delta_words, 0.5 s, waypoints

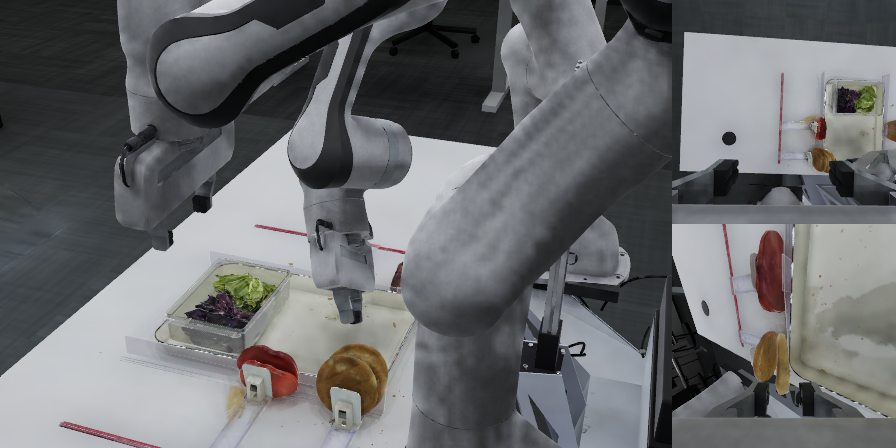R 21 677 1036, 15 79 -60, 28 55 79, 27. L -168 442 869, 0 100 1, 33 -1 94, 78. Camera 787, 0 46 89, 100 0 0

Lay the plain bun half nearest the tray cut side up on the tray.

R left 4 down 29 near 21 tipaway 2 open 2 L open 1
